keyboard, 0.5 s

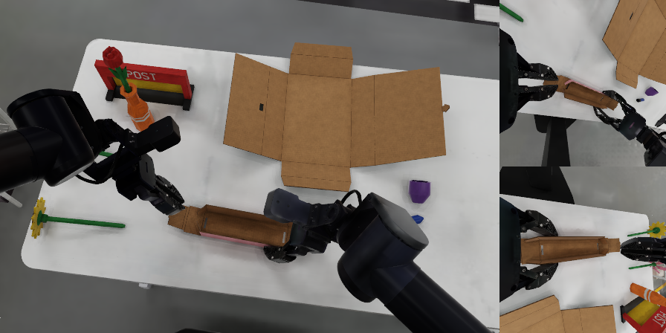R 52 907 207, -48 87 13, 25 0 97, 62. L -153 859 257, 46 86 -21, 21 -33 -92, 10. Camera 926, 0 93 37, 100 0 0

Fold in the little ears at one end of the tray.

R> x2 L> a14 r2 w4 k11 q16 l7 x2
